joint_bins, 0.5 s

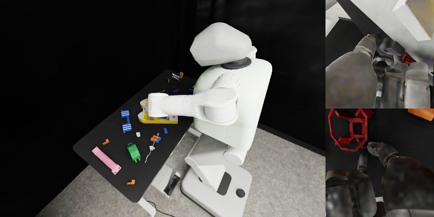R joints 83 -75 -47 103 137 -24 -23, 250 -272 26, 70 13 -71, 19 -98 0, 11, tips -41 -86 193, -40 -103 193, -24 -79 96, -4 -83 91, 16 -88 80. L joints 84 -10 -38 68 -87 -14 26, 293 -97 45, -43 -25 -87, 50 -87 0, 32, tips -45 74 198, -44 114 197, -25 76 100, -5 79 94, 14 83 85. Camera -22 656 935, 36 -57 -74, -84 -54 0

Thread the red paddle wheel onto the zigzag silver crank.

109 130 150 123 128 125 131 29 128 128 128 128 128 128 128 128 128 128 128 128 128 128 128 128 128 128 128 128 128 128 94 128 128 128 128 128 128 128 128 128 128 128 128 128 128 128
